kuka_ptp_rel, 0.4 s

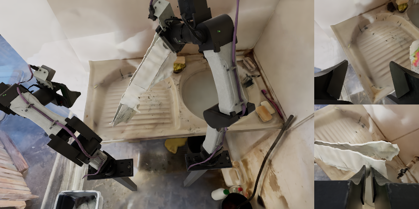R joints 26 101 148 -83 -11 -27, 327 -54 440, 64 52 -57, 74 -61 27, 9. L joints 53 82 82 -78 71 76, 272 345 289, 80 -51 -31, -53 -85 2, 87. Camera -184 13 894, 50 -3 -86, -8 -100 -2

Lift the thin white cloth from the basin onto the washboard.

R: PTP_REL {A1 6.39, A2 -0.55, A3 -3.92, A4 3.37, A5 8.21, A6 -11.16}
R: GRIP(0.0)
